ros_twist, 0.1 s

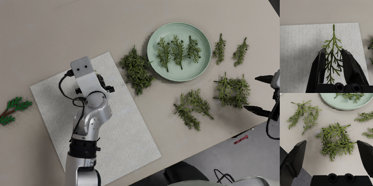R 213 -319 103, 60 55 -58, 68 -74 -1, 82. L 427 65 55, 73 -8 -68, -7 -100 4, 25. Camera 89 54 926, 27 -11 -96, -36 -93 0

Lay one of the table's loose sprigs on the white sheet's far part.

right_twist: {linear: {x: 0.000, y: 0.000, z: 0.000}, angular: {x: 0.00, y: 0.00, z: 0.00}}
right_gripper: {position: 0.082}
left_twist: {linear: {x: 0.019, y: 0.049, z: -0.023}, angular: {x: 0.01, y: 0.04, z: 0.24}}
left_gripper: {position: 0.000}
